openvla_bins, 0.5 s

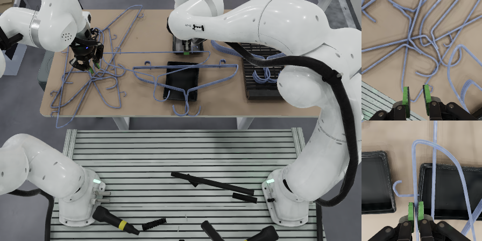R 23 -289 1058, 1 42 91, 2 91 -42, 4. L -335 -203 983, 0 42 91, 71 -64 29, 21. Camera 945, 0 -42 -91

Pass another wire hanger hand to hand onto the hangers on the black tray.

171 139 125 128 128 128 0 104 158 132 129 159 194 63
